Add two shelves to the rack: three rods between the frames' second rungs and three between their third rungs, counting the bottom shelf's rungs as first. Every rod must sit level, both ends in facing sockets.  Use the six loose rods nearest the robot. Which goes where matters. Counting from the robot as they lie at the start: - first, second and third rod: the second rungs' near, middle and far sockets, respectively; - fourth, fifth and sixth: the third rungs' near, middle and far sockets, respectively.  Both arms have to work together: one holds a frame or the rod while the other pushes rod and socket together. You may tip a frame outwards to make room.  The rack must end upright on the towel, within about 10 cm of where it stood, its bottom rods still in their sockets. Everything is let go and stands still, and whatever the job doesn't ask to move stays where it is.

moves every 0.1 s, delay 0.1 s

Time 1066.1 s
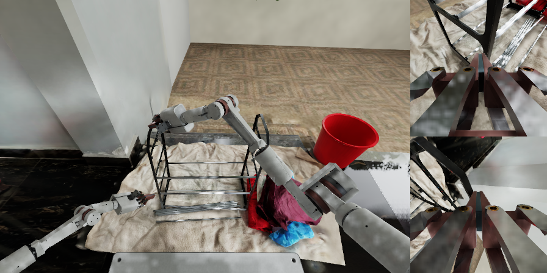C545 R442627391429555543453416529000e564623311 L430725371555564554568503427000e351644252 E500545

R501504499 L501500504
R501504500 L501501504500500498500
R501504499 L501501504e496496508
R501504499 L499501503500499499500
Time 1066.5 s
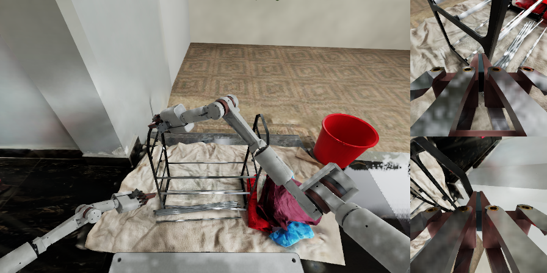C545 R442627391429555543453416529000e564623311 L430726372556563553569501427000e351644254 E500545

R501504500 L502500502
R501504500 L503501500
R501504499 L504500500
R502504500 L504500501
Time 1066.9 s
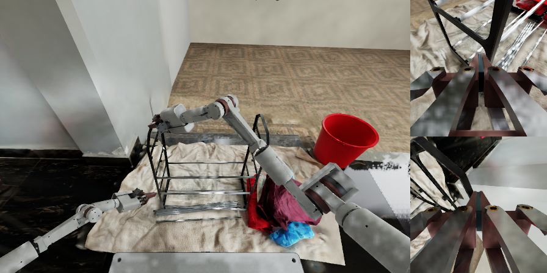C545 R442627391429555543453416529000e564623311 L432726373556563554569501427000e351644254 E500545

R501504500 L503500501
R501504499 L503500501
R501504499
R501504500
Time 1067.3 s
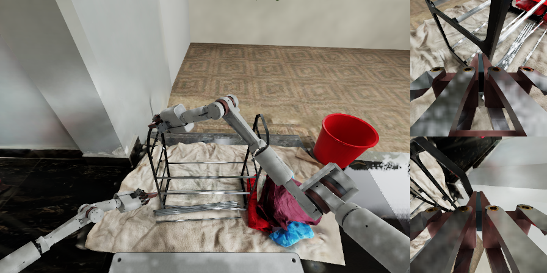C545 R442627391429555543453416529000e564623311 L433726373556563554569501427000e353645254 E500545

R501504500
R501504499
R501504499
R501504500
R501504500
R501504499
R502504499
R501504500
R501504500
R501504499
R501504499
R501504500 L501500500
R501504500 L503500500
R501504499 L504500500
R500504499 L504500500
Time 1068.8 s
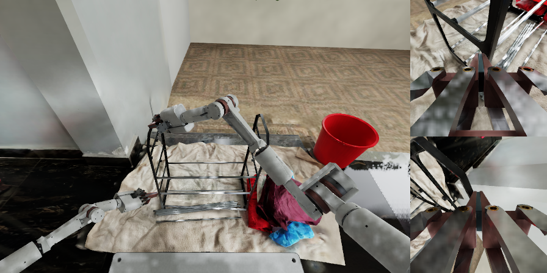C545 R442627391429555543453416529000e564623311 L433726373556563554569501428000e353645254 E500545

R499504500 L504500500
R499504500 L504500500
R500504499 L503500500
R500504499
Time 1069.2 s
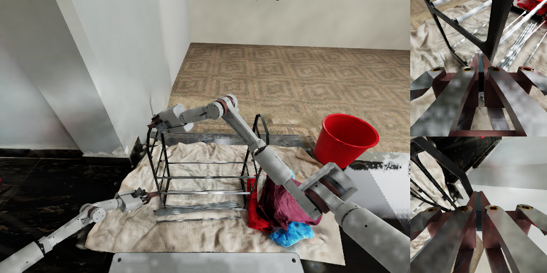C545 R442627391429555543453416529000e564622311 L433726374555563555569502428000e354646254 E500545

R501504500
R501504499
R501504499
R501504500
R501504500
R501504499
R501504499
R501504500
R501504500
R501504499
R501504499
R500504499
R499504499 L501500499
R498504500
R498504500
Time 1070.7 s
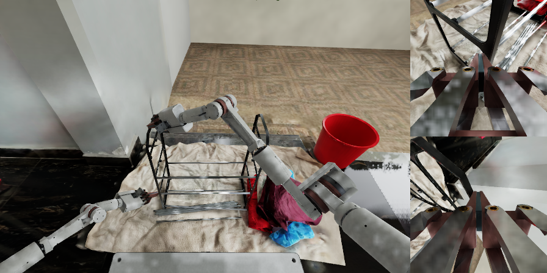C545 R441627391429555543453416529000e563622311 L434726374555563555570501428000e355646254 E500545

R498504499 L501500500
R498504499
R499504499
R501504499
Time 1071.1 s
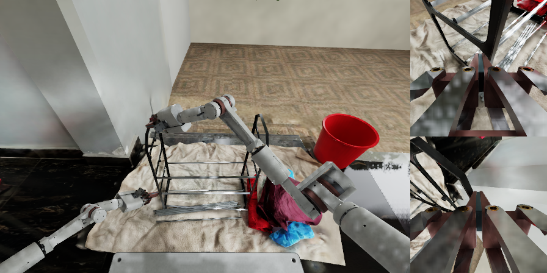C545 R440627391429555543453416529000e562622311 L434726374555563555570501428000e354646254 E500545

R501504500
R501504500
R501504499
R501504499
R501504499
R501504500
R501504500
R501504499
R501504499
R501504500
R501504500
R500501500 L495499499
R499498501 L489497497
L490498497
R499499500 L491498496
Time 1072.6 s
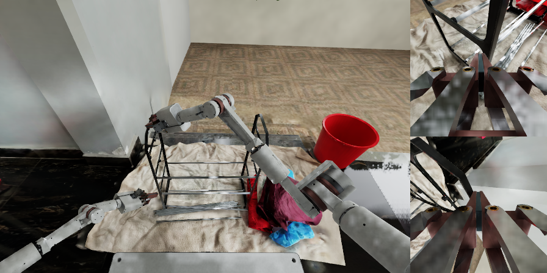C545 R440627391429556543452417529000e562621312 L432726372556563554569500428000e352645253 E500545

R499498501 L490496494
R499497501 L488496493
R499496501 L488496493
R500493501 L489496492
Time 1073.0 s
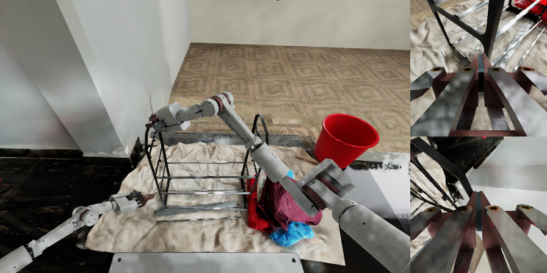C545 R440627391430557543452418530000e561620312 L429724369556563554569500428000e348643250 E500545

R501492500e496499499 L489496493
R500492500e495500498 L490497494
R499492500 L491497494
R500493499 L492497494
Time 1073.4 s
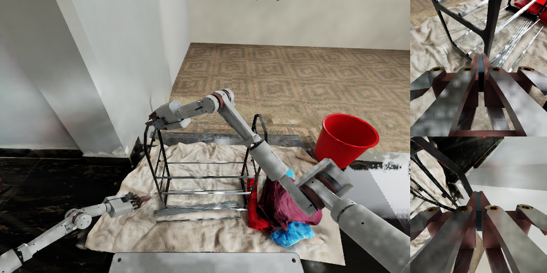C545 R440625391430558543451418530000e560619312 L425723366556563554569500428000e345640248 E500545

R501493500 L493497496
R501495501 L495498497
R502497499500500500517 L497499499
R504497498500500500517
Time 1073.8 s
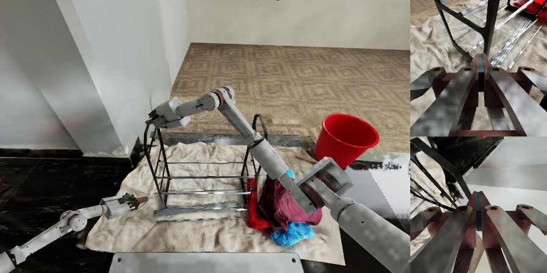C545 R440623391430557542451418530002e560619313 L423722364556563554569500428000e343639247 E500545

R505497498500500500515
R505497499
R504497499
R503498499e498504496
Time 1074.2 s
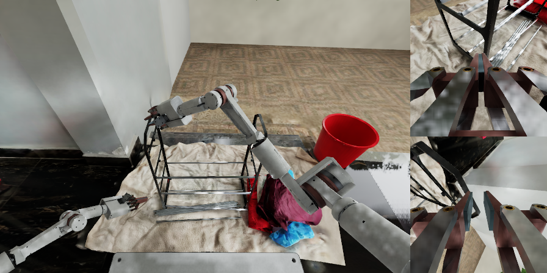C545 R442621390430557543451418530016e561619313 L423722364556563554569500428000e343639247 E500545

R503498499e498504496
R502498499
R503498499
R503498499
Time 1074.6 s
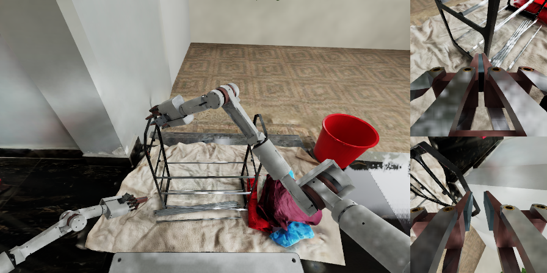C545 R443620390430557543451418530016e561620312 L423722364556563554569500428000e343639247 E500545

R503498499
R503498499
R504498500
R504498499
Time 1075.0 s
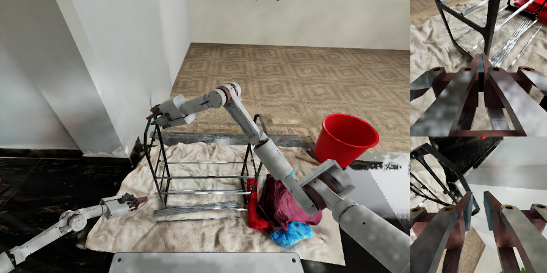C545 R444619390430557543451418530016e561620313 L423722364556563554569500428000e343639247 E500545

R503498499
R502499500
hold
hold
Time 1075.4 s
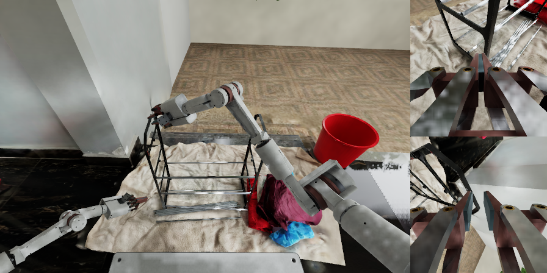C545 R445619389430557543451418530016e563621312 L423722365556563554569500428000e343639247 E500545

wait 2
R504507498499501499500e503503498
R514528494496504497500e510510495
R528555488491507494500e520519490
R542580478487510491500e528526485
R553596468485514488500e534531479
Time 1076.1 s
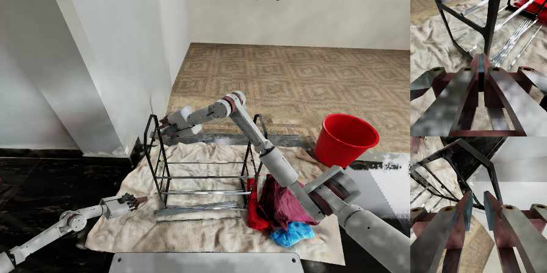C545 R456639384439568541449427545016e570627308 L423722365556563554569500428000e342639247 E500545

R562606457484516486500e538533474
R569608445483516485500e542532469
R573604436484516485500e543530466
R573594431486516485500e542527464
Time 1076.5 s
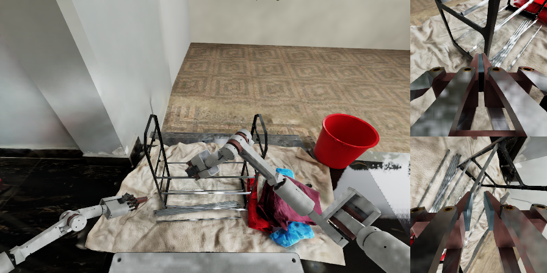C545 R484684362466587534452452573016e586640297 L423722365556563554569500428000e342639247 E500545

R569580430488515486500e538522465
R559563437491512488500e532516469
R545545449493509491500e525511476
R527525469496505495500e515506485
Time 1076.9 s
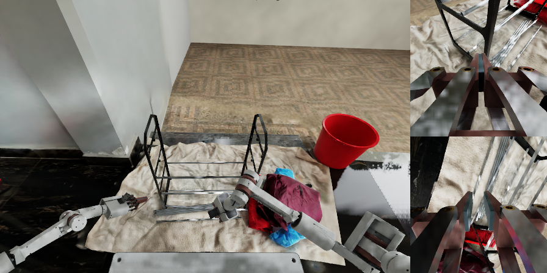C545 R509712335488596525460472588016e598647285 L423722365556563554569500428000e342639247 E500545

R510509488e506502494
R502502498
hold
hold
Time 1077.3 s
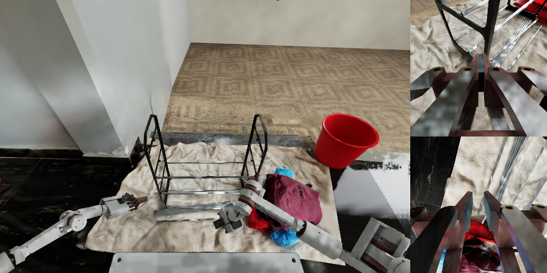C545 R512714333489597524461474588016e601648282 L423722365556563554569500428000e342639247 E500545

hold
R500503503500501500500e501500500
R501512510500503502500e502500499
R504523519501507504500e506501496
R509533527501510505500e508501495
R514541532502511506500e509501495
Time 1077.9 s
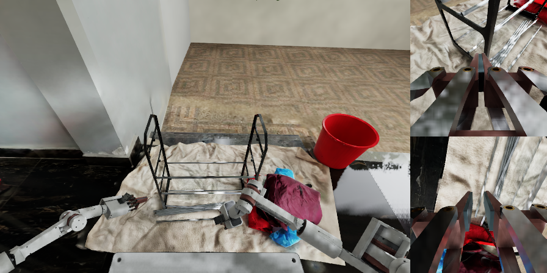C545 R513722341486595527471470591016e603648281 L423722365556563554569500428000e342639247 E500545

R521545536503513506500e510501494
R528546536503513505500e510501494
R533544535503513505500e509501494
R535540531504512505500e509501494
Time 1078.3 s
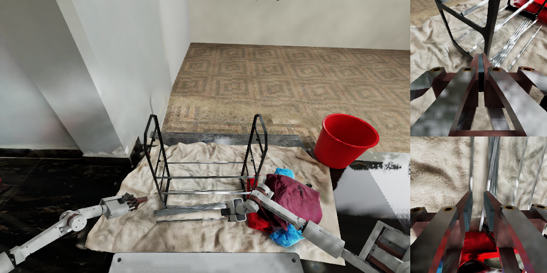C545 R523740358483592535492463593016e607649279 L423722365556563554569500428000e342639247 E500545

R534533525504510504500e509501494
R529525517503508502500e506501496
R518515510502505501500e503500498
R507506503e501500499
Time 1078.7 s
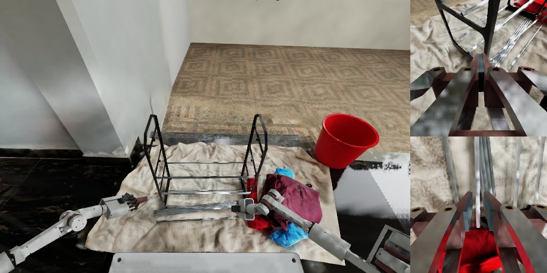C545 R533751366483589542505459591016e609649277 L423722365556563554569500428000e342639247 E500545

hold
hold
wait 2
R499503501
R499505502
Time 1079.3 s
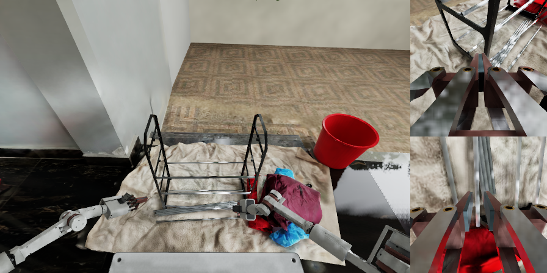C545 R535752366483589542505459591016e609649277 L423722365556563554569500428000e342639247 E500545

R499505502
R499504502e487507488
R499504501e485508486
R498505498
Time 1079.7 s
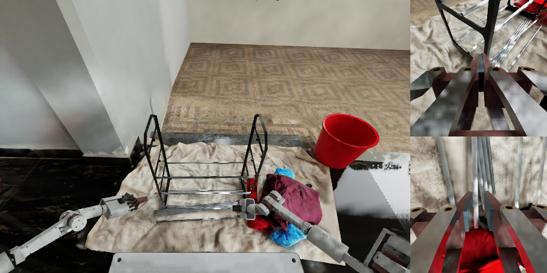C545 R534754367483589542505459591016e607650275 L423722365556563554569500428000e342639247 E500545

R499504500
R499503501500499500500
R499503501
R499503502e491503496
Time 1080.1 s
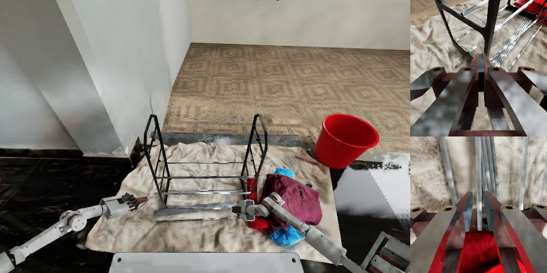C545 R534755367483589541504459591016e604651274 L423722365556563554569500428000e342639247 E500545

R499503502e490503496
R499504500
R499504501
R499504501
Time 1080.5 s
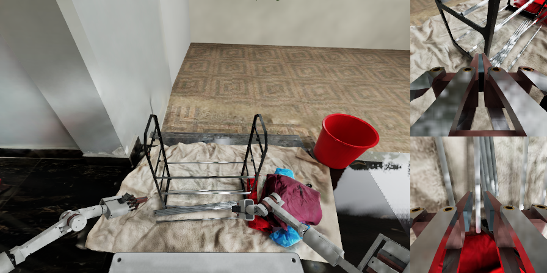C545 R534757368483589542504459591016e602652273 L423722365556563554569500428000e342639247 E500545

R499504501
R500502501
hold
hold
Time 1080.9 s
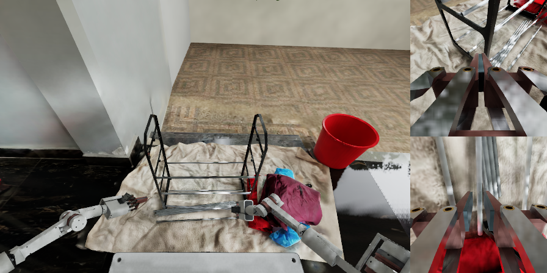C545 R534758368483589541504459591016e602652274 L423722365556563554569500428000e342638248 E500545

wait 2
L501494505e498498506
L504478518502503500500e494493517
L506456535505505500500e489486532
L508435549507506500500e485478544
L509417554508508501500e482468552
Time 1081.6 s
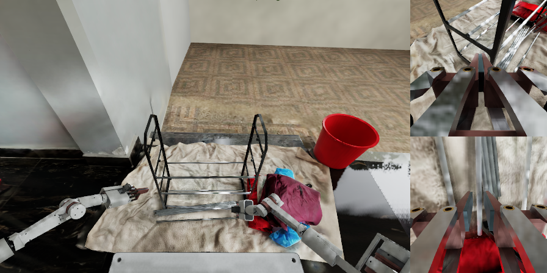C545 R534758368483589541504459591016e602652274 L425705377559560554565504424000e338632259 E500545

L507402555509509502500e479457556
L505391550510510504500e477447555
L503386541510510505500e477438550
L499385530509509506500e477432542
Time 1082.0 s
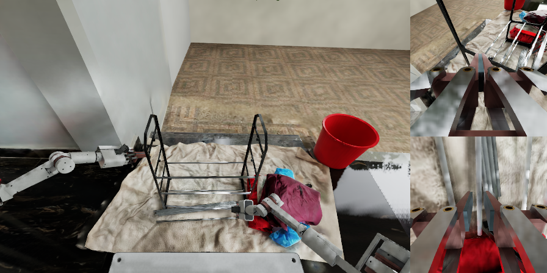C545 R534758368483589541504459591016e602652274 L428661397564556552553517417000e329612279 E500545

L495389519509508507500e478429531
L493396509509507507500e480430521
L490408500507505507500e483435511
L489421494506503507500e485443503
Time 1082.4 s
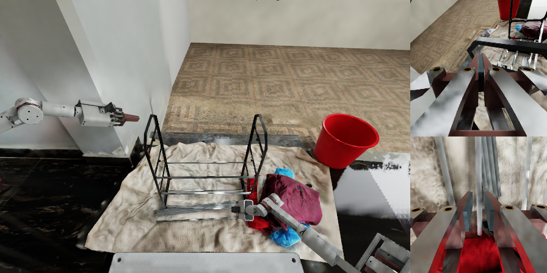C545 R534758368483589541504459591016e602652274 L426619401564557552541531414000e321585290 E500545

L490437492505502506500e488453498
L491455492503502504500e492466496
L494473495502501502500e495480497
L498489498e498492499
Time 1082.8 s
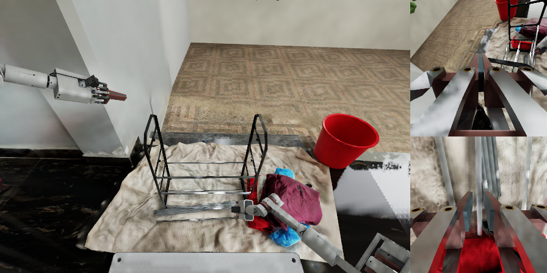C545 R534758368483589541504459591016e602652274 L422598398562558553537538415000e317570290 E500545

hold
hold
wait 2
L503502501500501501500e502502504
L513509505502503503500e508509512
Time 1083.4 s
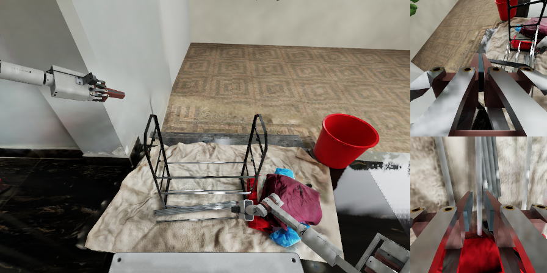C545 R534758368483589541504459591016e602652274 L422599398562559553537538415000e318570291 E500545

L527516509504507504500e517518522
L542523510506511506500e526525530
L556529511508513508500e536532537
L569532509509515509500e546536541
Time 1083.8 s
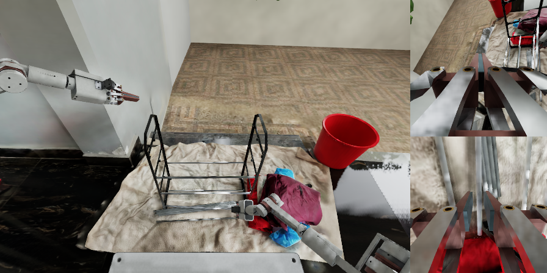C545 R534758368483589541504459591016e602652274 L439607402563560550520549415000e329579302 E500545

L581532506510517509500e556539542
L591530501512519510500e565540540
L599526495514520510500e573538536
L604520489515520509500e579535530
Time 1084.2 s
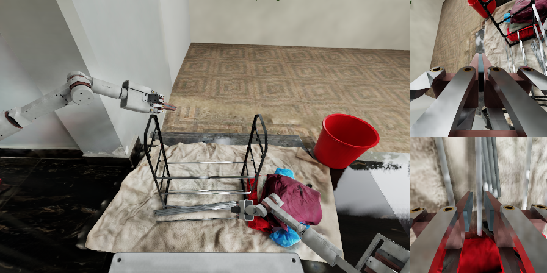C545 R534758368483589541504459591016e602652274 L475620404566562544488565425000e355594317 E500545

L606514482515519509500e582530523
L604506476516518508500e583525516
L598498472516517507500e579519509
L588493471515515506500e573514504
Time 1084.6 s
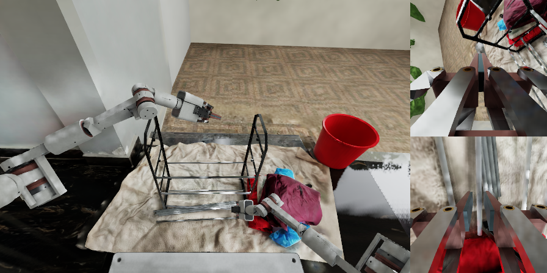C545 R534758368483589541504459591016e602652274 L517623396568560541462577450000e387604325 E500545

L577487471513513504500e565509500
L563487474511511503500e553505497
L546488480509508503500e539502497
L526493487505504502500e523501498
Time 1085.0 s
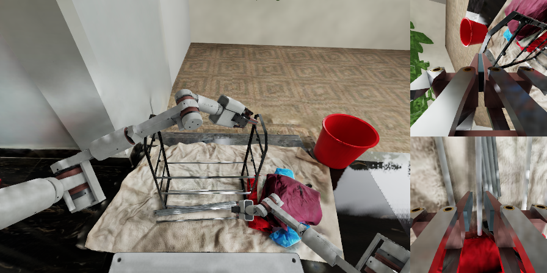C545 R534758368483589541504459591016e602652274 L544618386572558540450582471000e409607325 E500545

L510497495e508501499
hold
hold
hold
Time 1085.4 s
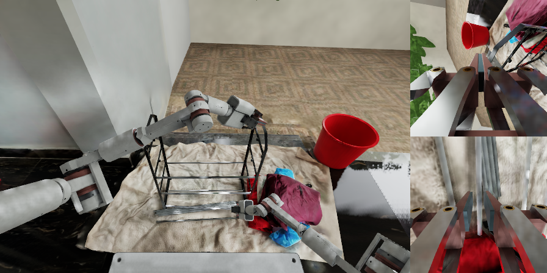C545 R534758368483589541504459591016e602652274 L546618384572557540450582473000e414608324 E500545

hold
L503504503
L506508506
L506509506e515515489
L506508505e517517487
L506508504
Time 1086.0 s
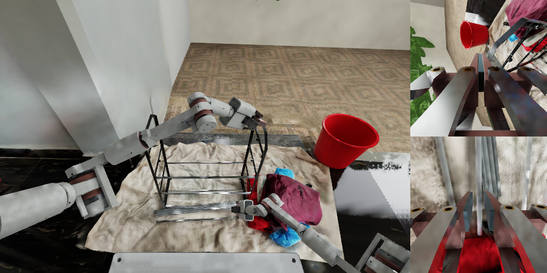C545 R534758368483589541504459591016e602652274 L548622387571558540449582473000e417610323 E500545

L505506503
L503506503
L503506503e508508493
L503506503e509509492
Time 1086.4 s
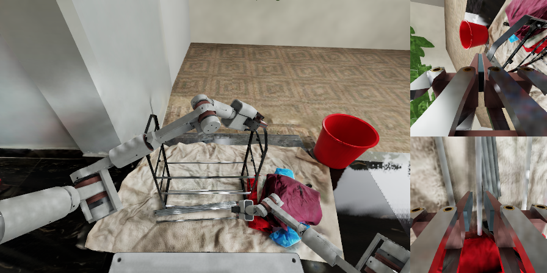C545 R534758368483589541504459591016e602652274 L550624389571558540449582473000e420612321 E500545

L503506501
L502505501
L502504502
L502503502
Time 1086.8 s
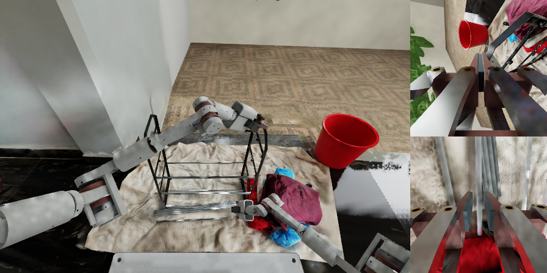C545 R534758368483589541504459591016e602652274 L551626389571558540449581473000e422614319 E500545

L500504500
L499504499
L499504499
L500504499
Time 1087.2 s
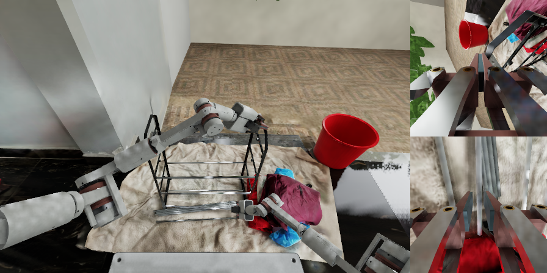C545 R534758368483589541504459591016e602652274 L551627389572557540449582473000e422615318 E500545

L500504500e503506495
L499503500e503506495
L499503499
L499504499
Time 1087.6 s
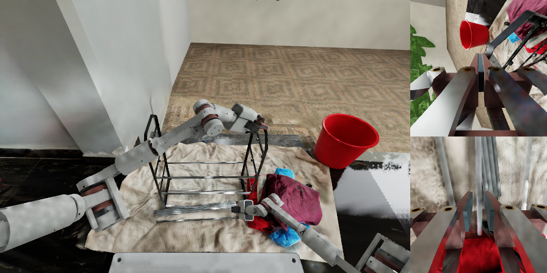C545 R534758368483589541504459591016e602652274 L551627389572557540450582473000e423617317 E500545

L498505499
L498506499
L498506499
L499505499
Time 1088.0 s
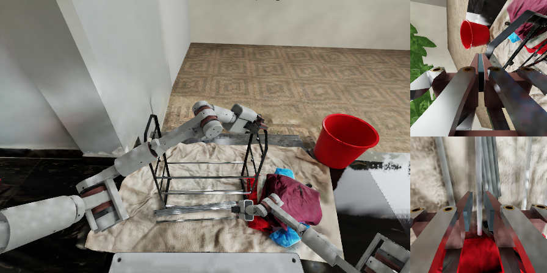C545 R534758368483589541504459591016e602652274 L551627389573556540451583474000e422617317 E500545

L499504499
L499504499
L499504499
L499504500
L499504500
L499504500
L499504499
L499504499
L499504500
L499504500
L499503499
L498504500
L499504500
L499504499
L498505499
L498506499
L498506499
L499505499
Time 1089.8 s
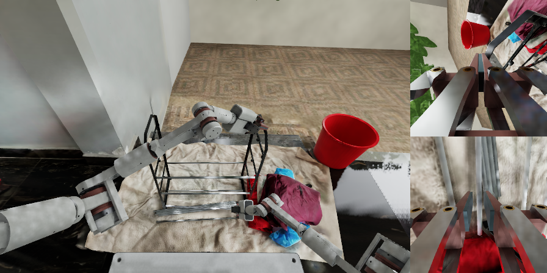C545 R534758368483589541504459591016e601652274 L551627389573555540451583474000e422618317 E500545

L499505500
L499505500
L498505499
L499505499
L499505500
L499504500
L498504499
L498505499
L499505500
L499505500
L498505499
L498505499
L499505500
L499505500
R499502501 L499504499
R499503502 L498505499
R499503502 L498505500
R499503502 L499505500
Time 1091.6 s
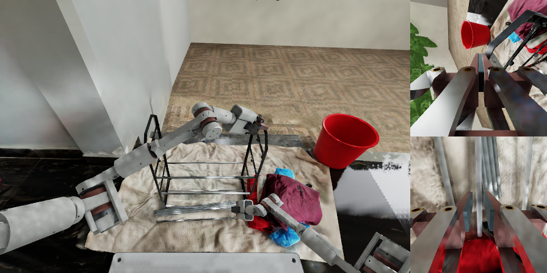C545 R533759368483589541504459591016e601652274 L551627389573555540451583474000e422618316 E500545

R500503502 L499505499
R499503502 L499504499
R499503502 L498504500
R499503502 L498505500
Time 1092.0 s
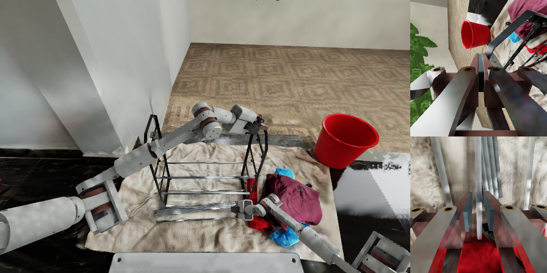C545 R533760369483589541504459591016e599652275 L551627389573555540451583474000e422618316 E500545

R499503502 L499505499
R499502502 L499505499
R499501501500500499484 L498505500
R500500500500500499484 L498505500
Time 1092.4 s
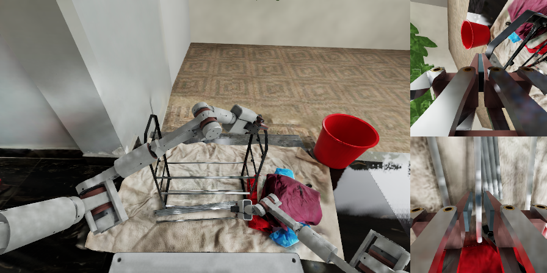C545 R533761370483589542504459591008e598652276 L551627389573555540451583474000e422618316 E500545

R499500500500500500493 L499505499
R500500500500500500493 L499505499
R500500500500500500493 L499504500
L499504499
L498505499
L498505500
L499505500
L499504499
L498504499
L498505500
L499505500
L499505499
L499505499
L499504500
L499504500
L498505500
R500494499500501499493 L498505499
R501488498501502497493 L499505499
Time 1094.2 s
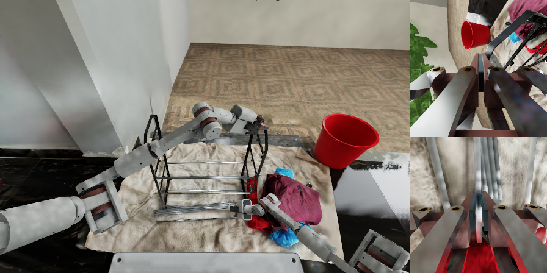C545 R533760370485590541504459591008e598652276 L551627389573555540451583474000e422618316 E500545

R500491499 L499504500
R501492498501501498493 L498504500
R503490498501501497493 L498505500
R505491499 L499505500
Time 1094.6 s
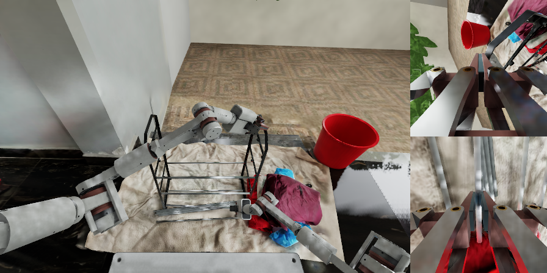C545 R533756369489590543504457590008e599652274 L551627389573555540451583474000e422618316 E500545

R509494500501500499493 L499505500
R510496499502499500493 L498505499
R506497497501497501493 L498505499
R503498496501495502493 L499505500
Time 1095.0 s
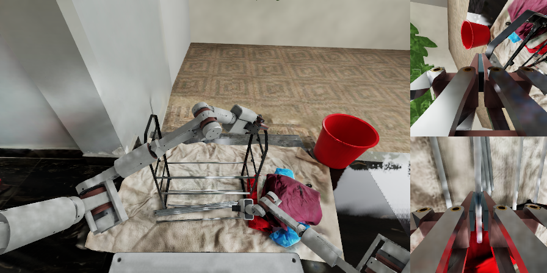C545 R537754368488589544502456590008e603652273 L551627389573555540451583474000e422618316 E500545

R500498496502495503493 L499504500
R495501497501497502493 L498504499
R490502499500498501493 L498505499
R489502501 L499505500
